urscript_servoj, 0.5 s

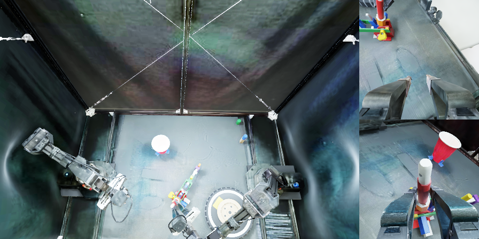R joints 38 33 -8 -70 85 93, -133 28 155, 77 53 -35, 64 -68 36, 17. L joints -31 -43 43 1 57 0, -120 252 223, -27 -47 -84, -86 52 -1, 22. Camera -213 27 1238, 44 -1 -90, 1 -100 2
servoj([0.6583, 0.5781, -0.1454, -1.2265, 1.4773, 1.6295]) # right
rq_move(188) # right
servoj([-0.5353, -0.7470, 0.7445, 0.0240, 1.0004, -0.0042]) # left
rq_move(168) # left

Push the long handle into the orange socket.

servoj([0.6232, 1.0294, -0.8896, -1.2640, 2.0236, 1.5966]) # right
rq_move(255) # right
rq_move(165) # left
